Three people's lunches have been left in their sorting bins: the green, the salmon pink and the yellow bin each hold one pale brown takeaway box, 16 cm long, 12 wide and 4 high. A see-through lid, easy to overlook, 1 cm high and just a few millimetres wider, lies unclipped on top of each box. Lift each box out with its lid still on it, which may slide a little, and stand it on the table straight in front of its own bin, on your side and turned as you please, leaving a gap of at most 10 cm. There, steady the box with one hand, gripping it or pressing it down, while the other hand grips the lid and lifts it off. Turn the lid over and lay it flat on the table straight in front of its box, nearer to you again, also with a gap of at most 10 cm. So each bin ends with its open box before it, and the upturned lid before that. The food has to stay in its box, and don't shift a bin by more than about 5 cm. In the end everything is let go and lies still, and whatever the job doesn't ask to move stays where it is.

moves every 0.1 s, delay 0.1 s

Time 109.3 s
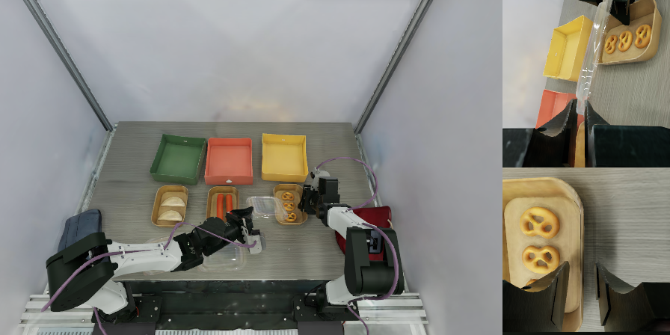C556 R557727356483576563598517506027 L512692338576524560529571436007

R500459513504502501500 L505495501433483452494
R500448514505502501500 L506493500433484451494
R500443511504502501500 L507492499433484451494
R500438508503502501500 L507490499435485451494
R500437505503502501500 L507489499437485452494
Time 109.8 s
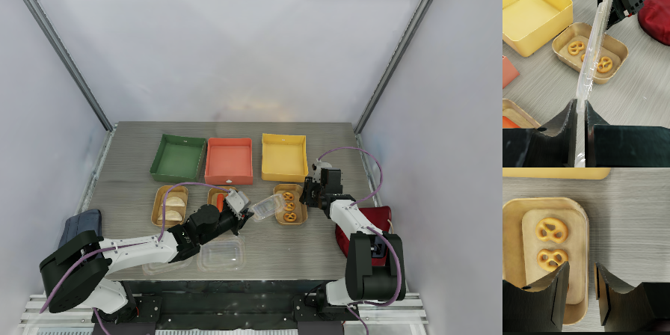C556 R557716360483576563598516506027 L509693343576529559564484425007

R500450501 L507489499451489462494
R500466497 L506490499451489462494
R500480495 L506493499448488460494
R500485496 L504496500441486456494
R500483500502502501500 L503500501437485454494
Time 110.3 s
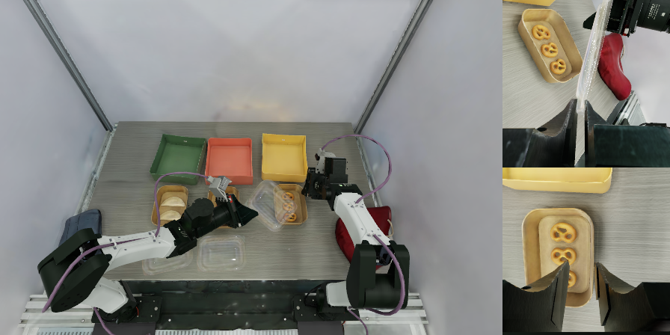C556 R557706360483576563598516506027 L508692344579528555550419469007

R500482503504502501500 L511509491452486466494
R500482504504502501500 L518515482469487479494
R500484504504502501500 L524517475484488490494
R500484504504502501500 L527519471492489496494
R500484505504502501500 L523523477495486499494
